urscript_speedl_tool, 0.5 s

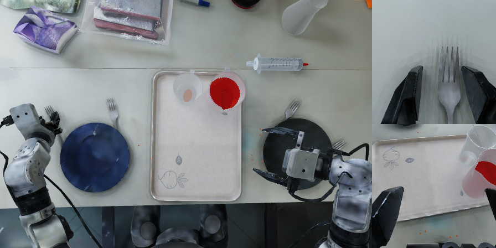R 195 529 -28, -76 61 23, 21 -10 97, 82. L -358 708 58, -21 77 60, 94 0 33, 38. Camera 722, 5 100 5, 100 -5 0

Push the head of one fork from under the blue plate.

speedl(in_tool([0.000, 0.000, 0.000, 0.00, 0.00, 0.00]), a=5) # right
rq_move(0) # right
speedl(in_tool([-0.004, -0.060, -0.005, 0.24, 0.00, -0.29]), a=5) # left
rq_move(139) # left
